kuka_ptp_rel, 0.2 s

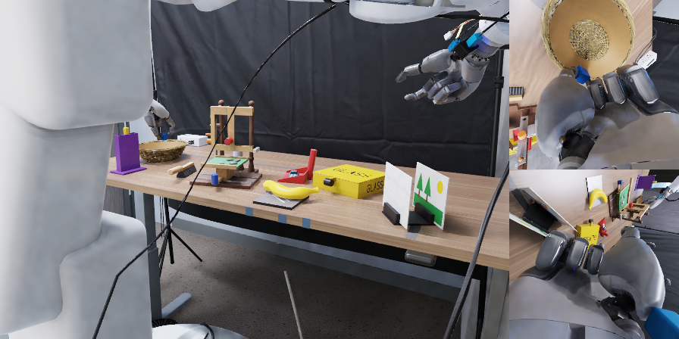R joints -103 -72 56 -85 40 -16 65, 407 -466 312, -8 91 -41, -69 25 68, 51, tips -50 -136 237, -49 -196 237, -20 -146 137, 1 -147 132, 19 -153 122. L joints 43 61 11 -76 47 -31 -20, 588 454 107, 11 5 -99, 99 -9 11, 22, tips -32 154 231, -33 186 233, -8 146 136, 12 148 131, 31 154 121. Camera -554 -615 336, 85 48 -23, 50 -87 1

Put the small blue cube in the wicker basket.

R: GRIP(50.2)
L: PTP_REL {A1 -4.14, A2 -1.84, A3 2.32, A4 5.39, A5 1.93, A6 -0.64, A7 0.90}
L: GRIP(0.0)
